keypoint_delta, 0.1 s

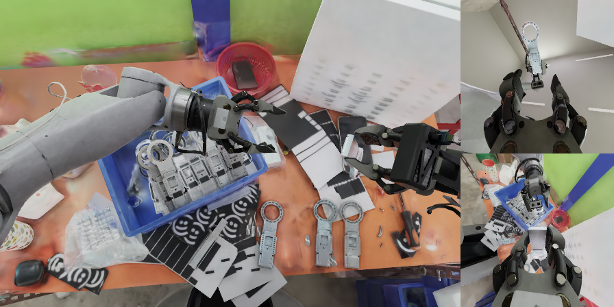R 186 471 157, -80 45 40, 33 -22 92, 33. L 80 525 208, 97 -1 -25, 23 -34 91, 53. Camera 851, 0 95 30, 100 0 0

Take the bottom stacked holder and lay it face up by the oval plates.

R462507518488471500473470476 L500500500501499505499502496
